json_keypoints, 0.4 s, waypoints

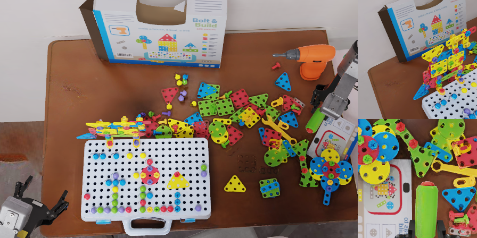R 350 -413 61, -21 27 -94, 82 57 -2, 27. L 375 265 193, 69 -51 -52, -68 -71 -21, 70. Camera 120 67 1089, 31 -12 -94, -36 -93 0
{"right": {"points": [375.0, -446.2, 173.6, 330.3, -426.7, 61.4, 369.2, -399.9, 60.5]}, "left": {"points": [292.3, 326.1, 255.3, 344.3, 233.0, 184.1, 405.5, 296.9, 202.7]}}

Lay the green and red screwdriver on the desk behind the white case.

{"right": {"points": [360.5, -356.7, 210.2, 318.8, -323.1, 101.4, 352.0, -313.7, 97.2]}, "left": {"points": [260.5, 293.3, 267.0, 284.0, 193.0, 190.7, 361.3, 228.4, 221.4]}}
